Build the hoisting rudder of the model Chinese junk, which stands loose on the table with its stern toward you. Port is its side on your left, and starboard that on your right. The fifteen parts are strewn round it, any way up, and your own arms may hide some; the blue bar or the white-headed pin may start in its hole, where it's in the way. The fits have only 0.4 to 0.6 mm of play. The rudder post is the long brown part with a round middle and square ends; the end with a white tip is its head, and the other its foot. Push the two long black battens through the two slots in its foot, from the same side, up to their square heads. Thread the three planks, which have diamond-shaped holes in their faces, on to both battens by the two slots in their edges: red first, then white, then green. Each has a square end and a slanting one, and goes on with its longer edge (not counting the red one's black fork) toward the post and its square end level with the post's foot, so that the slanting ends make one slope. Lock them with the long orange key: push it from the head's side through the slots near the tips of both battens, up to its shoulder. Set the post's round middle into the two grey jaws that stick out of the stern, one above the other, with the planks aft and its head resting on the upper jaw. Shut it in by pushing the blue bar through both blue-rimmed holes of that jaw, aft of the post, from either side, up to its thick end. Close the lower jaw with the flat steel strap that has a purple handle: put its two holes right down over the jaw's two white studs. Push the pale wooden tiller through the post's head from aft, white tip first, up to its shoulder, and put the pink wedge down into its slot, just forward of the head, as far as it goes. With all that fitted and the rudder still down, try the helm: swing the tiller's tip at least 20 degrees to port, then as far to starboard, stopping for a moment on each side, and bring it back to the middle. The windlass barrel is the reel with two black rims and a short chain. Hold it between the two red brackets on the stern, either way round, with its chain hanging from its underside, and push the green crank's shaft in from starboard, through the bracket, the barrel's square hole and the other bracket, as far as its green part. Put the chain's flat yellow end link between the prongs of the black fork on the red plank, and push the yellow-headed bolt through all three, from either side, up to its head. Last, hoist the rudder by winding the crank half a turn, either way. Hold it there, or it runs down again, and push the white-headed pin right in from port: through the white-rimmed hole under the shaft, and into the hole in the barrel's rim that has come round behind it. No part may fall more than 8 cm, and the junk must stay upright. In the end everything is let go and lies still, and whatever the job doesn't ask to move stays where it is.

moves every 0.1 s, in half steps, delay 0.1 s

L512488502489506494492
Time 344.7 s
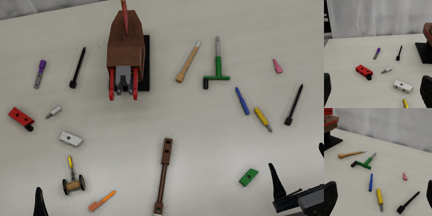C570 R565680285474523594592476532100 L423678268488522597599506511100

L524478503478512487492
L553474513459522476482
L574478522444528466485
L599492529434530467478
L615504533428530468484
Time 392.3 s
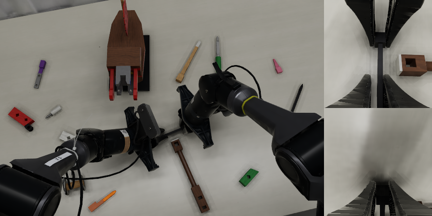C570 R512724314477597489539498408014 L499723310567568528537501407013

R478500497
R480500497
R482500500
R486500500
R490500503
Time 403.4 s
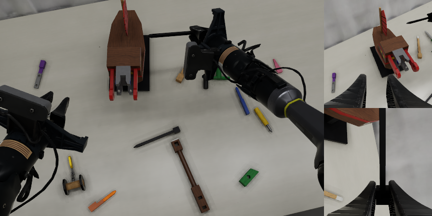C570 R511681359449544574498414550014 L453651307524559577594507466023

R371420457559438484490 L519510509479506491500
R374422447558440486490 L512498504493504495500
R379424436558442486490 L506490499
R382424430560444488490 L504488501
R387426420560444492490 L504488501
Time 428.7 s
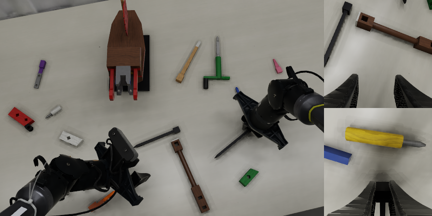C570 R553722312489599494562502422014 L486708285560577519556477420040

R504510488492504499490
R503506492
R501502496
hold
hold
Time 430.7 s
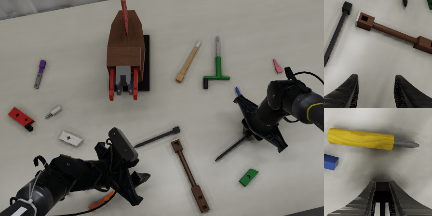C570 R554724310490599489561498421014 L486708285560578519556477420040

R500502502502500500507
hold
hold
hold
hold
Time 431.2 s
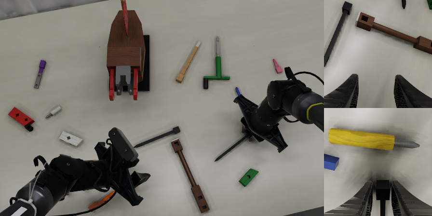C570 R554724310490599490561498421021 L486708285560578519555477420040

hold
R502490500 L500478500504504499500
R502480500 L500454502509508495500
R500456502500496500500 L480422501523524497500
R495430505502490500500 L463398503533538498500
R460422495506462499500 L450402499538546505500
R428428480511434495500 L444416493539550509500
R406446461513414496505 L459450490531542510500
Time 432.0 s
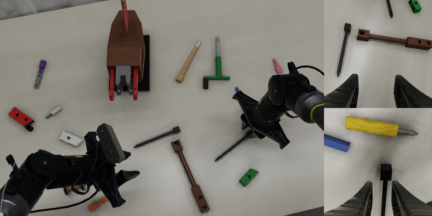C570 R548715309491599490571499430021 L479692285565574520536493407040

R401458453513408496505 L475474493525534511500
R404468445513408496506 L488488498515520508500
R407472441515408496500 L494488501509510505500
R410478436515408496500 L496488503506504501500
R412484432514408498500 L497488504
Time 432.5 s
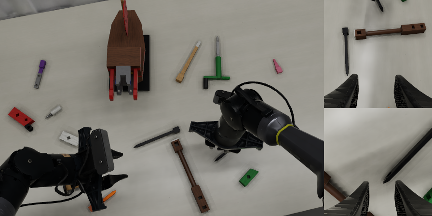C570 R528711295498600493599501487028 L476690284564575517523503403040

R424494433514416500500 L497488504
R432502438514422500500 L498488502
R453514457512444502500 L500490502
R471524474510462501500 L500494502
R487520490506480501500
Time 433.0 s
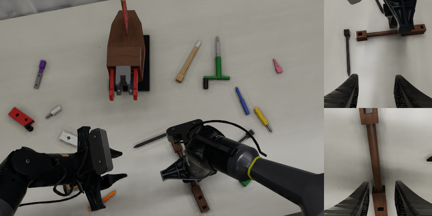C570 R516713282500600498594500534028 L476689284565574518522504403040

R496510497504488499500
R500502502502492498500
R500500502502494498500
R500498502502494498500
hold
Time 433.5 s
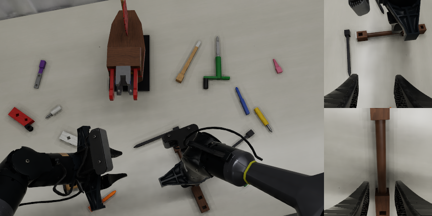C570 R515715282500600499593500537028 L476689284565574518522504403040

hold
hold
hold
hold
R498512502
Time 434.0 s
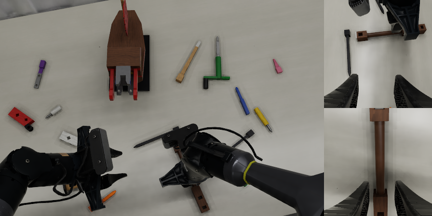C570 R515715282501600500592499538028 L476689284565574518522504403040

R497524504502498500500
R498522502
R500524500
R502524498
R502526498
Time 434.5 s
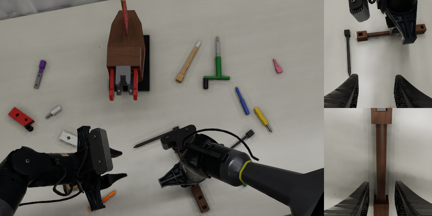C570 R515719283501600501592499539028 L476689284565574518522504403040

R502518498
R502516498
R502518498
R502522498
R502522498
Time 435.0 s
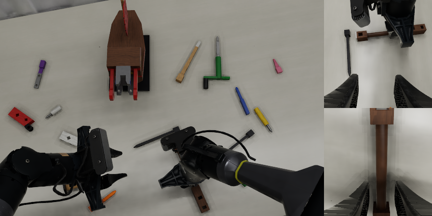C570 R515722283501600501592499539028 L476689284565574518522504403040

R504516499
R504510499
R502506498
R503504496
R503504496
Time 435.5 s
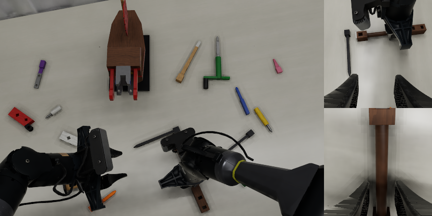C570 R515724283501600501592499539028 L476689284565574518522504403040

R502502498
hold
hold
hold
R500500500500500500473
R502500500500500500473
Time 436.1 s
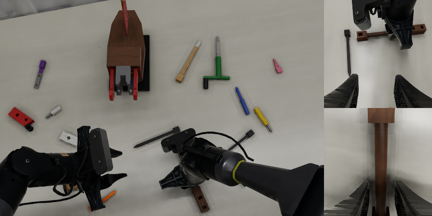C570 R515724282501600501592499539013 L476689284565574518522504403040

R500500500500500500488
R500500500498500500490
R500500500500500500490
R500500500500498500490
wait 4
R502490500 L501476504502498498500
R502480500 L505450511503496494500
R493444509503500510490 L514422534496478483496
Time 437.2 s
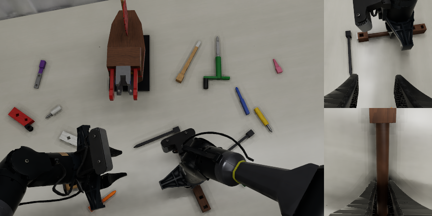C570 R515724282501600501591499540012 L476686285565573520523506403040

R479410519505504521490 L523408554489462476500
R465384538513512540490 L535402569480450467495
R453374550517516553490 L544400577475444458500
R454370560522518559490 L554404580472442452500
R454370571528520562490 L557408584469440447500
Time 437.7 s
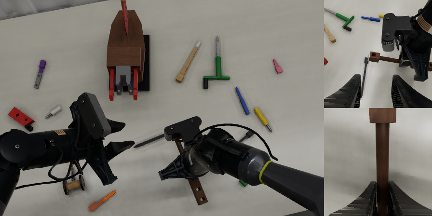C570 R511705288479597508592517536012 L483666298571562534550489414034

R466368574532520561490 L559410585465444443500
R478368574533522559490 L562410583464446441500
R491366569535522553490 L563424575467454443500
R497362566538524551490 L563436569470462450500
R499368552534522545490 L555464556479474463500
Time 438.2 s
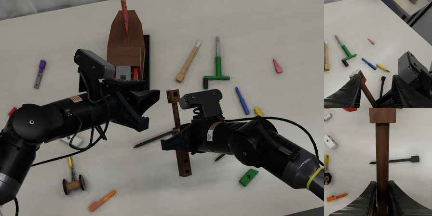C570 R506682302448579533585543531012 L495648314576543549565452441034

R499374540531520540490 L547486543485482476500
R491400521524514531490 L529498526492490487500
R487420508517510524490 L516502516495494493500
R489444505510506517490 L507500509497496496500
R494460503507502511490 L505500507
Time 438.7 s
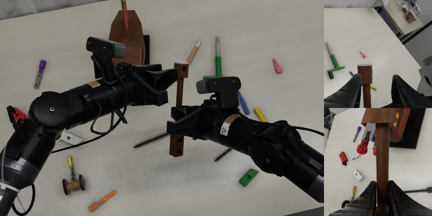C570 R504668305439564546579553530012 L500647319576539551564443449034

R495466505507502507490 L505502507
R497466506507502507490 L505502507
R497466506507502509490 L503502504
R497466506507502509490
R497472506507500507490
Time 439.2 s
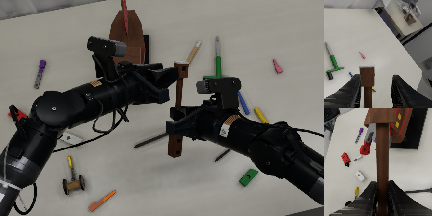C570 R504666306438563547579554531012 L500647320576539552564442450034

R497480504503502504490
R498490502
hold
hold
hold
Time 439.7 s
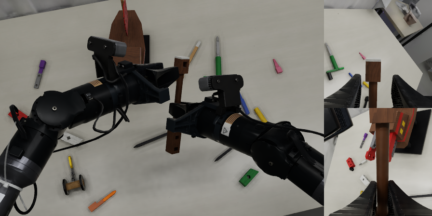C570 R504664306438561549578556530012 L501647320576539552564441450034

hold
L507504505
L515510512
L518510517
L518510517
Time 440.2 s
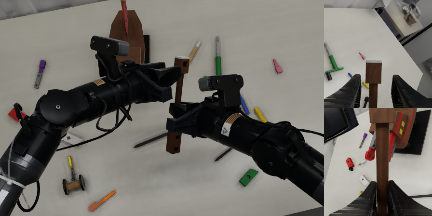C570 R504664306438561549578555530012 L502648321576539552564441451034

L514506514
L509502507
L509502507
L511502508
L513504510
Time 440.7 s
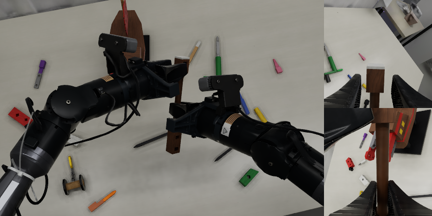C570 R504664306438561549578555530012 L505650323576539552564441451034

L513504508
L507500505
L504498503
hold
hold
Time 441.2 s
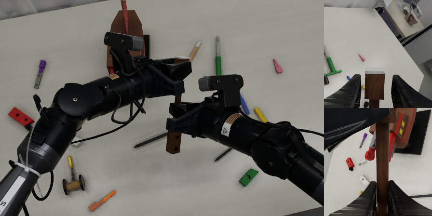C570 R504664306438561549578555530012 L507651324576539552564441451034

hold
L500500502502502498500
L500500502
hold
hold
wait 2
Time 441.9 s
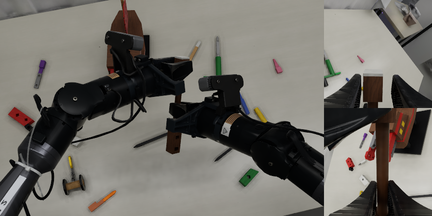C570 R504664306438561549578555530012 L507650324577538552563441449034

hold
L498504500
L498502502
hold
hold
hold
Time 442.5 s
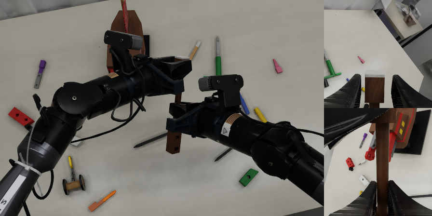C570 R504664306438561549578555530012 L507650325577538552563441450034

hold
L500502498498500500475
L500502500500498500475
L500500498500500500488
L500500500500500500490
L500500498500500500490
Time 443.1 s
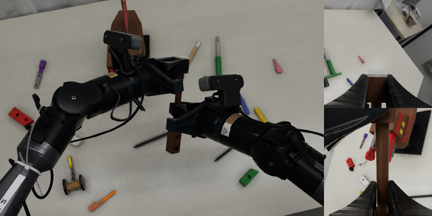C570 R504663306438561549578555530013 L506650325577538552563441450020

L500500498500500500490
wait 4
R500500500500498500514
R500500500500498500508
hold
L500494500
L500494502
L500494502
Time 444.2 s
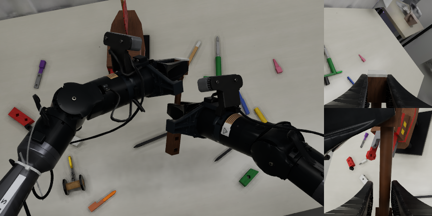C570 R504663306437560549577555532020 L506651325576538552563441451020

L500494502
R508496497 L500494502
R515492492500502498500 L500494502
R527482481 L500494502
R536474472 L500496502
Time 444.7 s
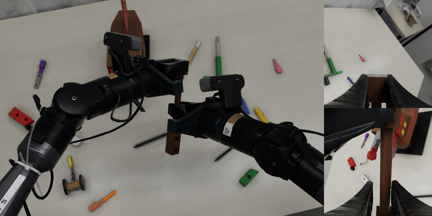C570 R505661305437560549577555531020 L506651325576538552563441450020

R570470471505504493506 L500496500
R602468473510506487506 L502496500
R626478476517510482508 L508478489506506503490
R634490477521512477506 L513462480511512506490
R636504476524514473509 L538492455517532522490
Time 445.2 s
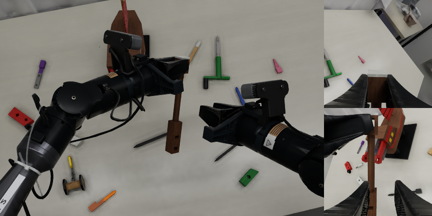C570 R524652301442557558581549532030 L507648325577537552563443447020

R636512476524516469507 L563532434521548537490
R635522470525520467507 L577574421524560550490
R634528465525522463505 L577600421525564554490
R632540463523524461500 L569610424525564552490
R632548461522526457500 L561612423526564550490
